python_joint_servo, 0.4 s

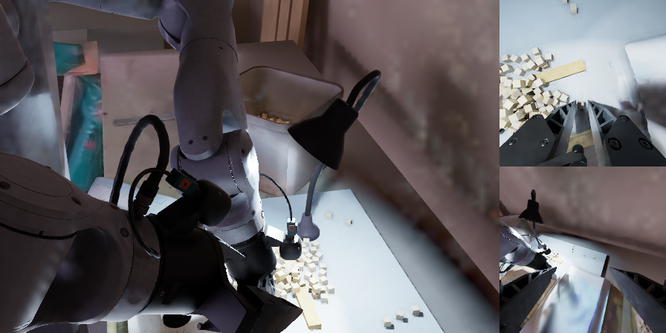R joints 14 57 -9 -129 55 31 50, 251 -389 286, 75 34 -57, 40 -92 -1, 82. L joints 15 -96 22 -86 -145 4 67, 314 -161 16, 28 -9 -96, -32 -95 0, 18. Camera 151 -793 655, 18 84 -51, 98 -21 0
right.servo_j([0.239, 1.000, -0.162, -2.251, 0.956, 0.541, 0.877])
right.gripper.move(0.082)
left.servo_j([0.264, -1.672, 0.381, -1.505, -2.539, 0.076, 1.164])
left.gripper.move(0.018)

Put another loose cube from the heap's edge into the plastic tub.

left.servo_j([0.264, -1.677, 0.383, -1.498, -2.540, 0.083, 1.165])
left.gripper.move(0.000)
